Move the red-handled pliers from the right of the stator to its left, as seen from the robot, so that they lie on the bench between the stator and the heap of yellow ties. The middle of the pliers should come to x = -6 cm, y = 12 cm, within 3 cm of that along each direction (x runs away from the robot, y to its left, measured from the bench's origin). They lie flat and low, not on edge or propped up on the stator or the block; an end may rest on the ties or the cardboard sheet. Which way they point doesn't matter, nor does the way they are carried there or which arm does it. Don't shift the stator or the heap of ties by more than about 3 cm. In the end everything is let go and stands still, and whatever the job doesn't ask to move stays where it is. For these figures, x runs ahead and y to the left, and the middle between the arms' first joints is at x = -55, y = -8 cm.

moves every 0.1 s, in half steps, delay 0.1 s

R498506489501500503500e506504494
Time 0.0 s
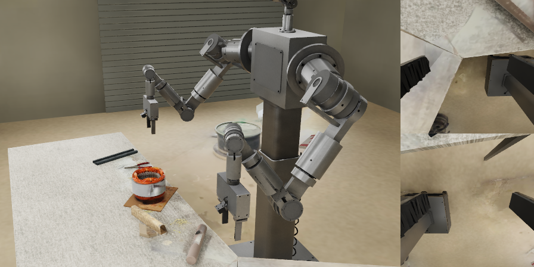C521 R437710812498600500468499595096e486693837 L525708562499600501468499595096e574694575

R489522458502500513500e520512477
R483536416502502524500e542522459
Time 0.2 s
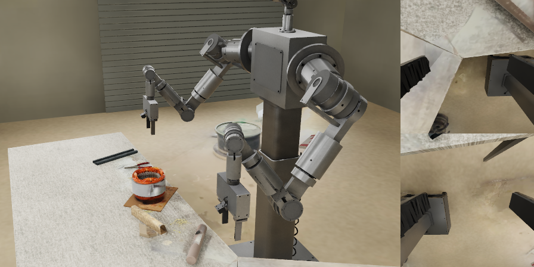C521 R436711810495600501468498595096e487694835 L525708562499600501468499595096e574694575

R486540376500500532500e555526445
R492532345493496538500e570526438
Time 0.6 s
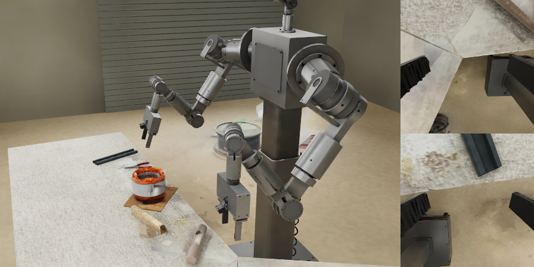C521 R432717781468595498470492595096e500699824 L525708562499600501468499595096e574694575

R535480330476492534500e573514449
R538474365479492524500e556508460
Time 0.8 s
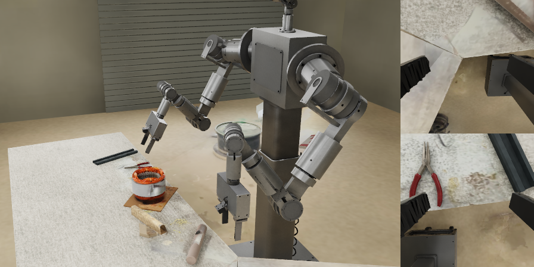C521 R434716761454588489468496595096e508701817 L525708562499600501468499595096e574694575

R528480419487494514500e536504476
R514494471496498505500e513502492
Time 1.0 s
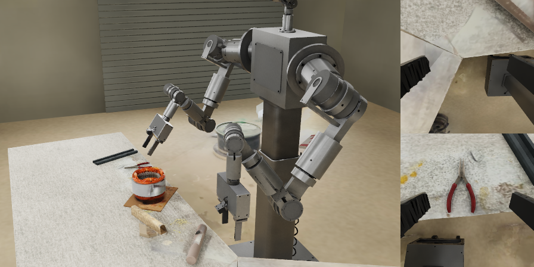C521 R438713748447583481466500594096e513702814 L525708562499600501468499595096e574694575

R506500496
hold
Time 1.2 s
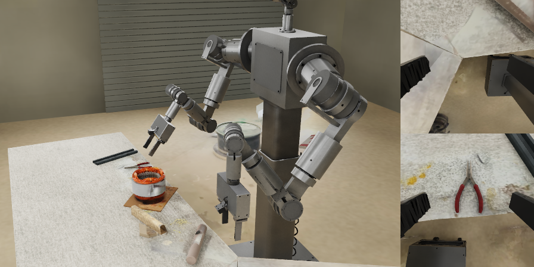C521 R439713746446582480466500594096e514702813 L525708562499600501468499595096e574694575

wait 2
R496508501499500502500e504502508
R489524501497502508500e515508524
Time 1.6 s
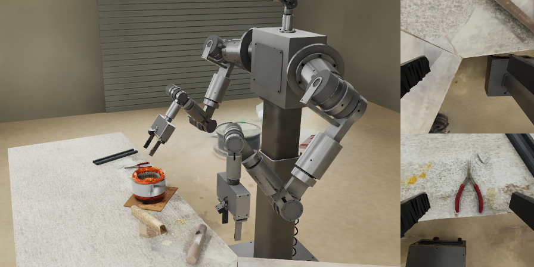C521 R439713746446582480466500594096e515702814 L525708562499600501468499595096e574694575

R485544501497504514500e527514543
R487556502497502516500e534514554
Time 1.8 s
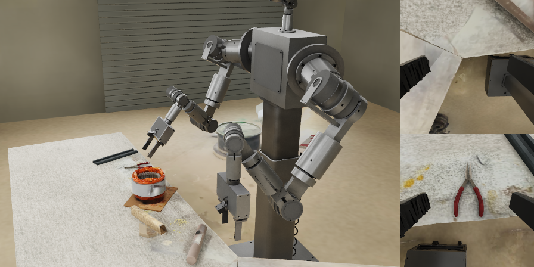C521 R437716746442579480467500594096e517703817 L525708562499600501468499595096e574694575

R495556502495500515500e537512559
R501550504495498513500e533510552
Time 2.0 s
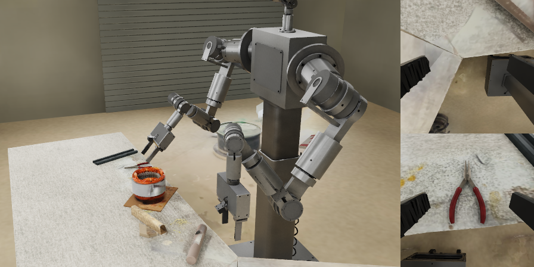C521 R435722746437574478467500595096e520704823 L525708562499600501468499595096e574694575

R503534503497498508500e520506532
R504514501e507502511
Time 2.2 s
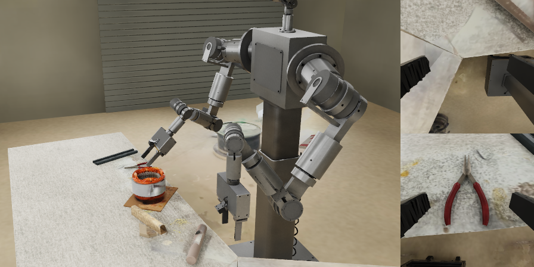C521 R435726746434571476467500594096e523705827 L525708562499600501468499595096e574694575

hold
hold
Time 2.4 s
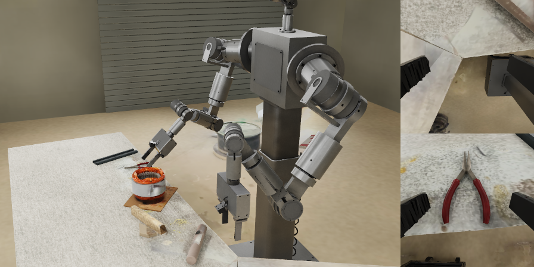C521 R436727746433571476467500594096e524705828 L525708562499600501468499595096e574694575

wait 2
R500502500500500500494
R500504500500500500494
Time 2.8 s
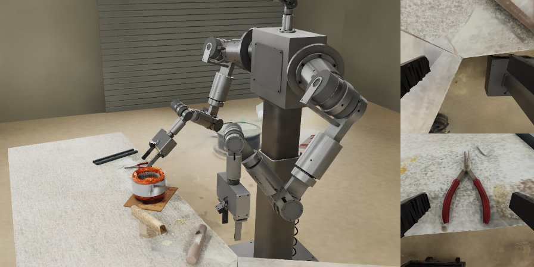C521 R436727746433571476467500594094e524705828 L525708562499600501468499595096e574694575

R500504500500500500488
R499504502500500500488
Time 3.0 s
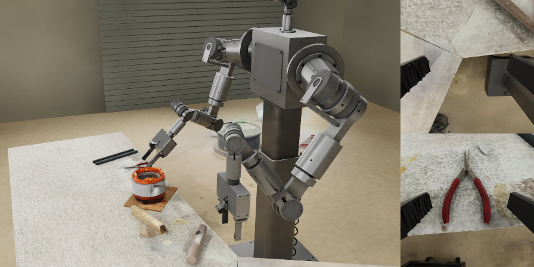C521 R436728746433571476467500594087e524706829 L525708562499600501468499595096e574694575

R499506502500500500492
R500506500500500500495
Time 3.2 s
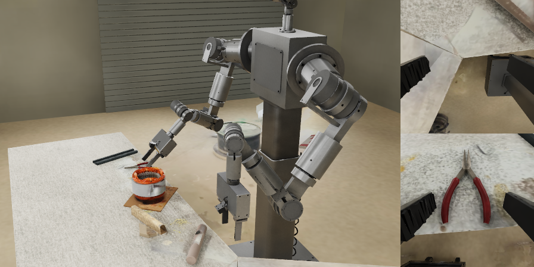C521 R435728746433571476467500594079e524706829 L525708562499600501468499595096e574694575

R500504500
R500504500
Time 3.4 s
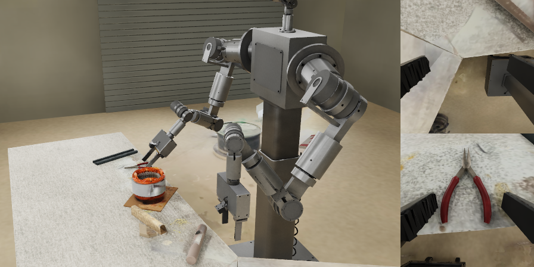C521 R435729746433571476467500594077e524706829 L525708562499600501468499595096e574694575

R500506500
R500506500
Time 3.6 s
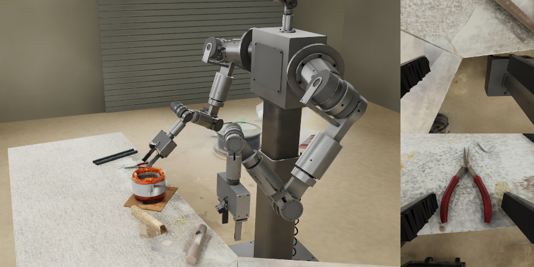C521 R436729746433571476467500594077e524706829 L525708562499600501468499595096e574694575

R500504500
R500504500
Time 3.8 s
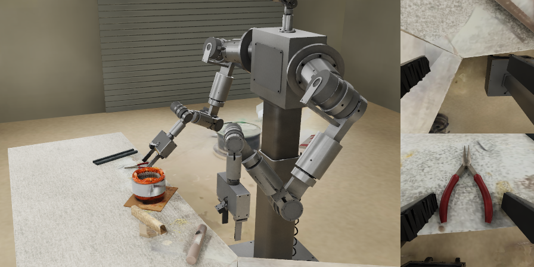C521 R436730746433571476467500594077e524706829 L525708562499600501468499595096e574694575

R500506500
R500506500
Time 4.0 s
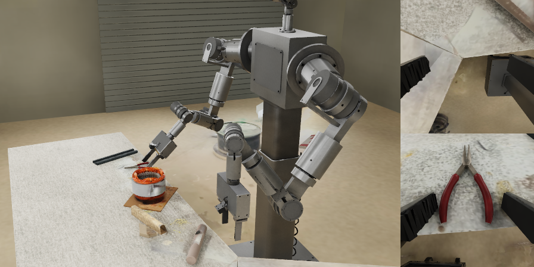C521 R435730746433570476467500594077e525706829 L525708562499600501468499595096e574694575

R500500500
hold
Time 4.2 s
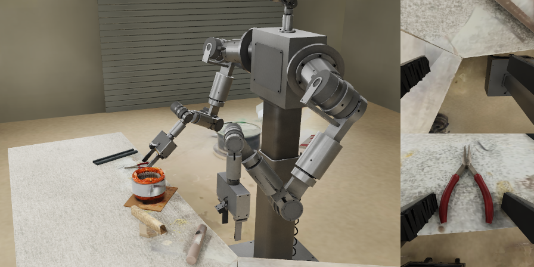C521 R435730746433570476466500594077e525706830 L525708562499600501468499595096e574694575

R502500501
R502498501
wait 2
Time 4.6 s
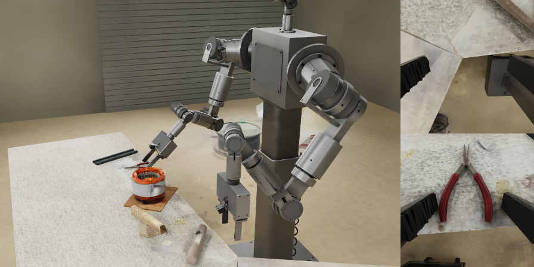C521 R436730746433571476467500594077e525706829 L525708562499600501468499595096e574694575

hold
R500498500
R500494500
R500496500500500500494
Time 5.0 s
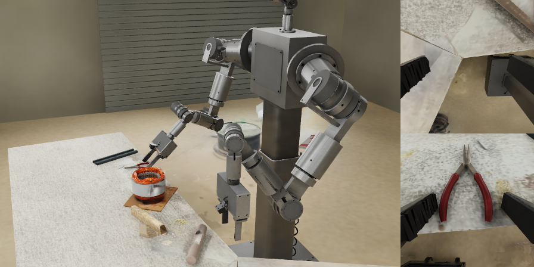C521 R436730746433571476467500594077e525706829 L525708562499600501468499595096e574694575

R500500500500500500494
R500500500500500500488
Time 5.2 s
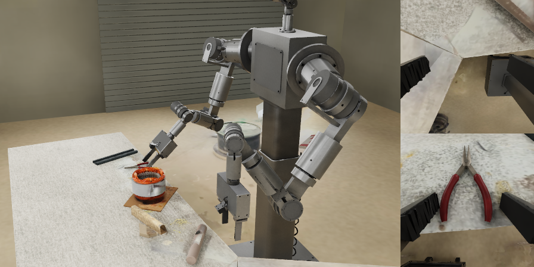C521 R436729746433571476467500594072e525706829 L525708562499600501468499595096e574694575

R500498500500500500488
R500500500500500500488
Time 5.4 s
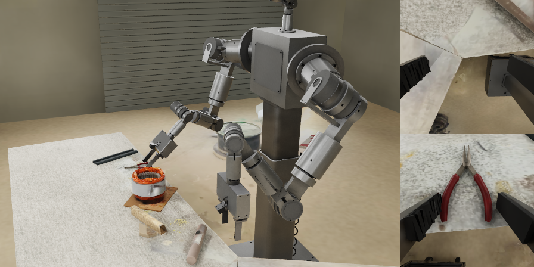C521 R436729746433571476467500594063e525706829 L525708562499600501468499595096e574694575

R500500500500500500488
R500500500500500500488
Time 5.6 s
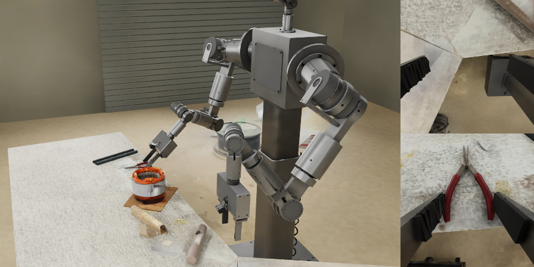C521 R436729746433571476467500594054e525706829 L525708562499600501468499595096e574694575

R500500500500500500488
R500500500500500500488
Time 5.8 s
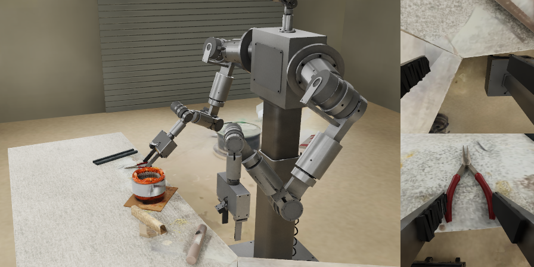C521 R436729746433571476467500594052e525706829 L525708562499600501468499595096e574694575

R500500500500500500494
R500500500500500500494
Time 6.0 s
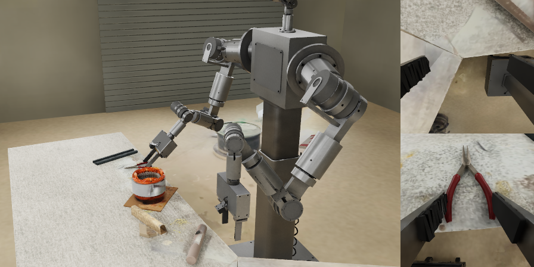C521 R436729746433571476467500594052e525706829 L525708562499600501468499595096e574694575

R500500500500500500494
R500500500500500500504
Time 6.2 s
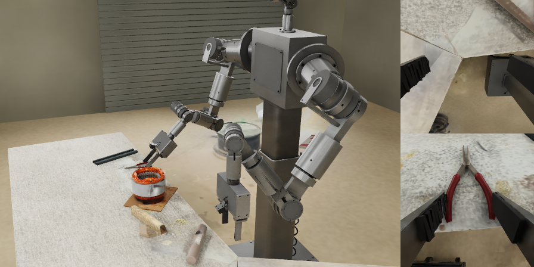C521 R436729746433571476467500594052e525706829 L525708562499600501468499595096e574694575

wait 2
R504480495
R506460489
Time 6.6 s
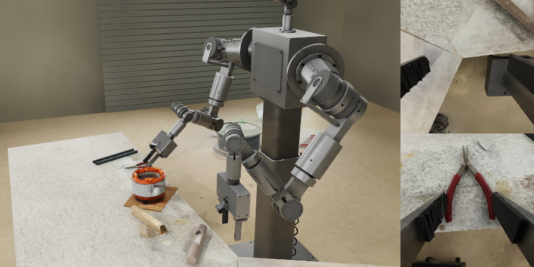C521 R436729746433571476467500594052e524706829 L525708562499600501468499595096e574694575

R522452461499490502500
R539448435499480502500
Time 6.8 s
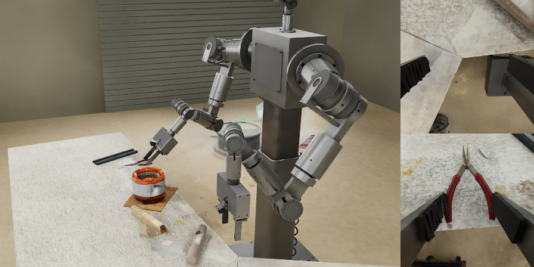C521 R438724744434571475465500594052e524705826 L525708562499600501468499595096e574694575

R543448430500480500500
R541448430500480500500
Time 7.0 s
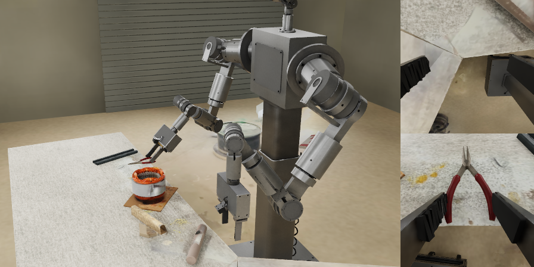C521 R442718736436571470458500591052e523705822 L525708562499600501468499595096e574694575

R543448430500480500500
R543448430498480499500
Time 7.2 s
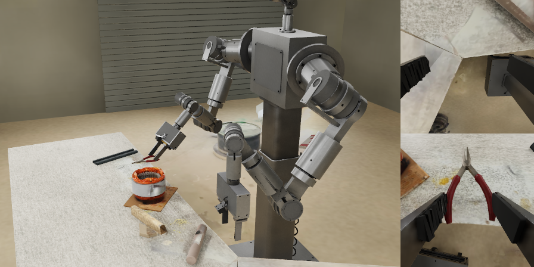C521 R447713729438571466451499587052e522704816 L525708562499600501468499595096e574694575

R544448428498478499500
R543448430499480502500
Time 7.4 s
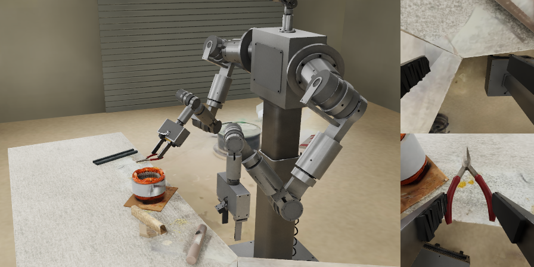C521 R452707721442571460444500583052e521703811 L525708562499600501468499595096e574694575

R541446430499480502500
R544448428500478500500
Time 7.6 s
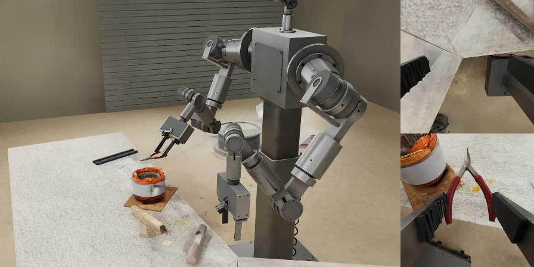C521 R457702713445571456438500578052e520701805 L525708562499600501468499595096e574694575

R543448430500480500500
R543446430498480499500
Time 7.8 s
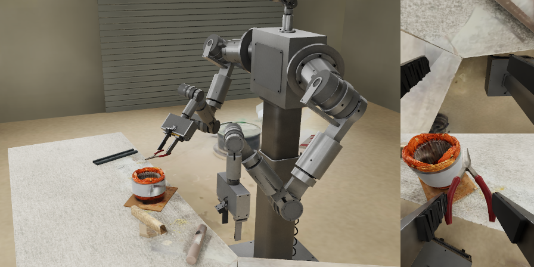C521 R462696706449571452431500573052e518698798 L525708562499600501468499595096e574694575

R535454440498482499500
R528466455499486502500
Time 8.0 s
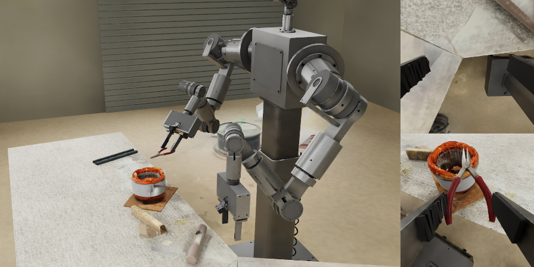C521 R466691699453571448426500567052e517696792 L525708562499600501468499595096e574694575

R514482477499494502500
R502496494
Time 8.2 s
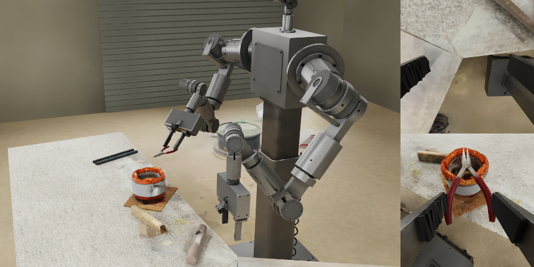C521 R469688695454570446423500564052e517694789 L525708562499600501468499595096e574694575

hold
hold
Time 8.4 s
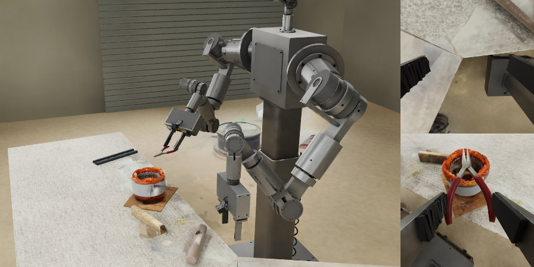C521 R469688694454570446423500564052e517694788 L525708562499600501468499595096e574694575

hold
R503502491e499498497
R514506467499496497500e495494490
R526514437499492497500e492488480
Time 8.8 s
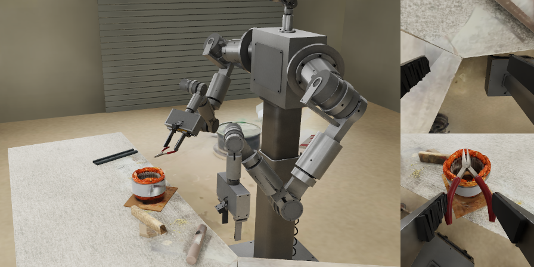C521 R470688692455571445423500564052e516693788 L525708562499600501468499595096e574694575

R536524413498490499500e490484475
R549534396498488499500e485480469
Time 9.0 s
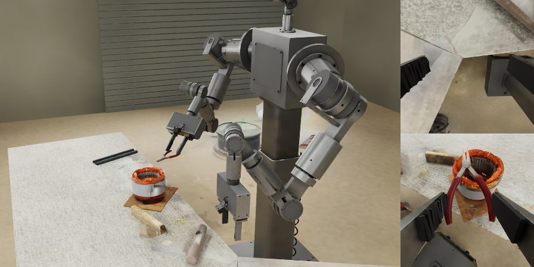C521 R473690684458570443421501561052e515692785 L525708562499600501468499595096e574694575

R555546390499488497500e483474462
R555556390501490498500e482470460
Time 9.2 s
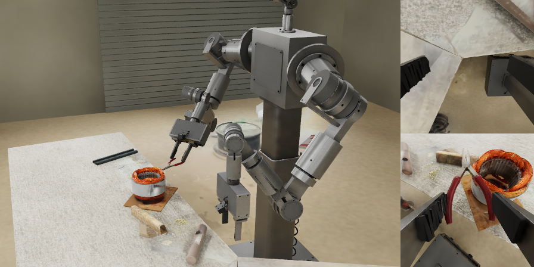C521 R479695672461570441418503557052e514689782 L525708562499600501468499595096e574694575

R551566397503492499500e481468457
R542572411503494499500e482466460
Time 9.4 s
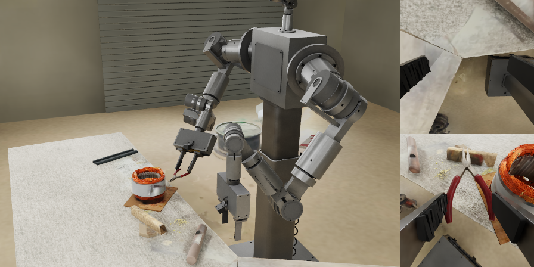C521 R485702659464571439416503554052e512686777 L525708562499600501468499595096e574694575

R526576424e481466464
R508574439e482466466
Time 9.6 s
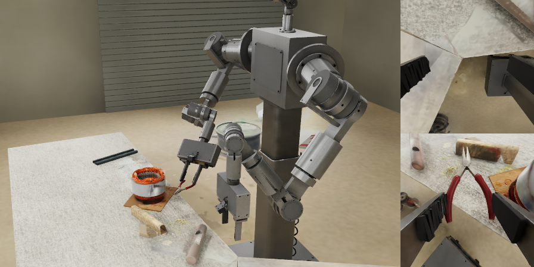C521 R489710650465571439415504553052e510682773 L525708562499600501468499595096e574694575

R492568455503502503500e485468469
R480558468502504505500e487470470
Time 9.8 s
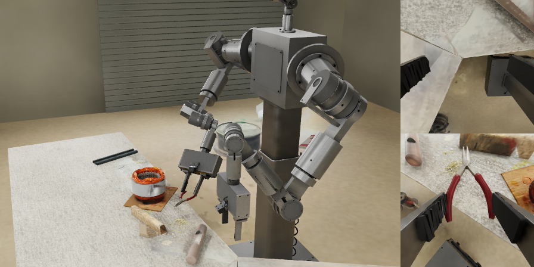C521 R489719644465572440415503553051e508679769 L525708562499600501468499595096e574694575

R474544476501504504500e489476477
R476532485e491480484
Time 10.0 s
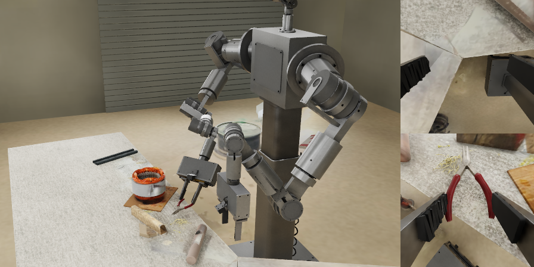C521 R487725640463571441416501554051e507676766 L525708562499600501468499595096e574694575

R484516492499502502500e495488490
R494506498e499496496
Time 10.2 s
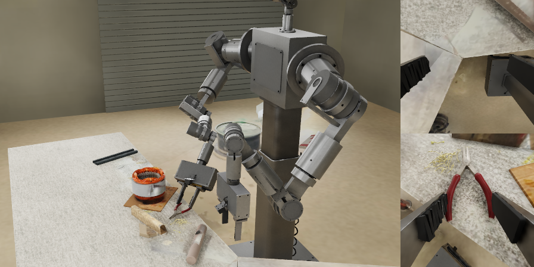C521 R485728639462571441417501555051e506674765 L525708562499600501468499595096e574694575

R500502500
hold
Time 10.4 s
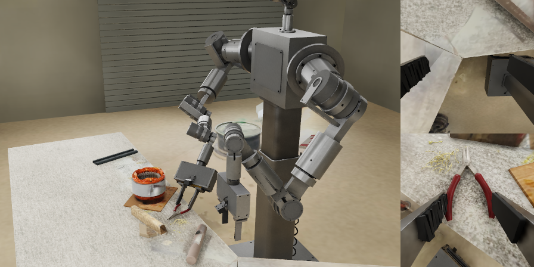C521 R484728639461571441417500556051e506674765 L525708562499600501468499595096e574694575

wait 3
R500504500
R500506500
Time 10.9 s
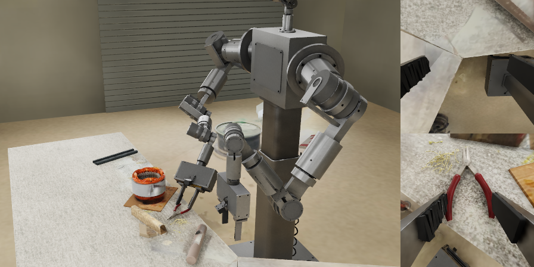C521 R484728639461571441417500556051e506674765 L525708562499600501468499595096e574694575

R500504500e522508499
R500504500e525508500
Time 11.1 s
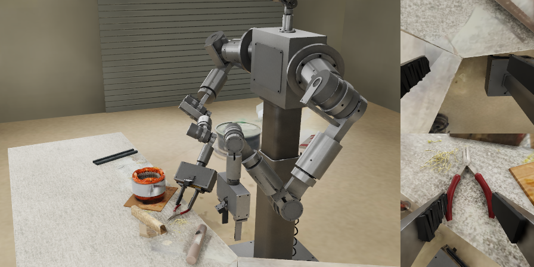C521 R484729639461570441417500556051e506674765 L525708562499600501468499595096e574694575

R504508501
R502506501
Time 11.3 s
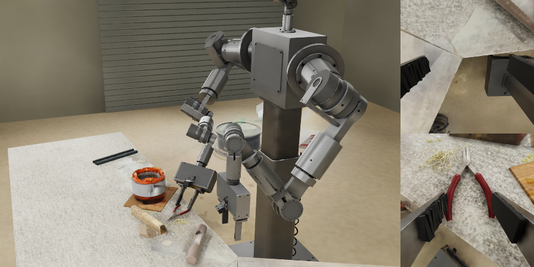C521 R484729639461571441417501556051e509675765 L525708562499600501468499595096e574694575

R500504500
R500500500
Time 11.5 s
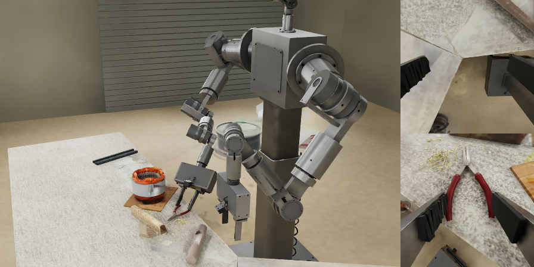C521 R484729639461570441417501556051e509675765 L525708562499600501468499595096e574694575

hold
R500500500
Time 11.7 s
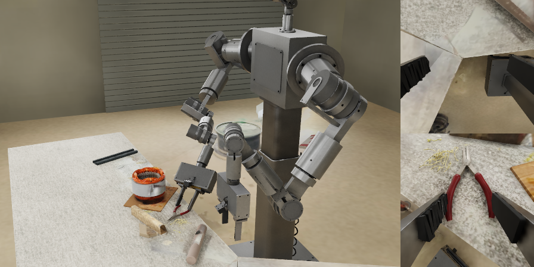C521 R484729639461570441417501556051e509675765 L525708562499600501468499595096e574694575

R500498500
R500496500
hold
